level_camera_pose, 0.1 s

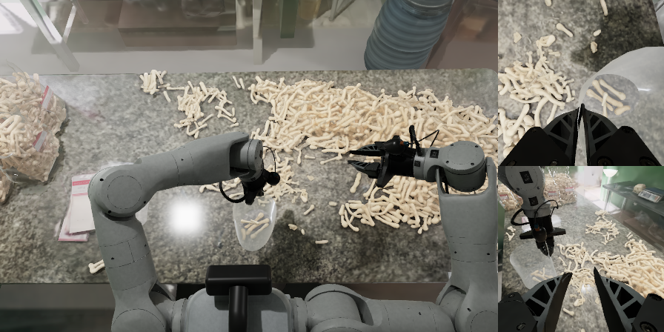R 255 824 422, -75 54 38, 45 0 89, 32. L 16 1031 402, 20 98 -5, -24 0 -97, 4. Camera 1195, -2 90 44, 100 2 0
R564706355425554538545500589032 L504758350520598495476500403004

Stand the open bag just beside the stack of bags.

R564706355425554538545500589033 L504757351520598495476500403002
